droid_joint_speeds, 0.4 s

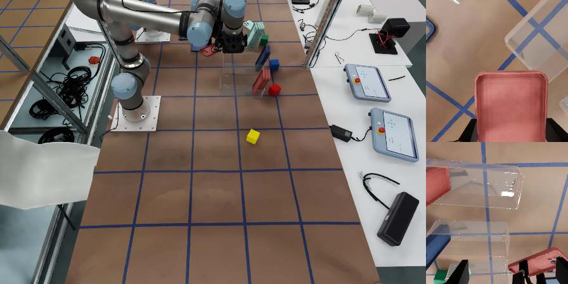R joints 80 -90 98 -94 -67 79, 509 -219 296, 0 40 -92, -100 -1 0, 88. L joints -115 -105 -100 -67 82 -68, 432 -19 159, -10 -12 -99, 68 -74 2, 72. Camera 431 -1136 1006, -1 50 -87, 100 -1 -1

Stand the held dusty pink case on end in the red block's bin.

[0.09, 0.02, 0.14, -0.19, 0.21, 0.09, 0.00, 0.08, 0.01, 0.03, 0.26, -0.20, -1.12, 0.43]
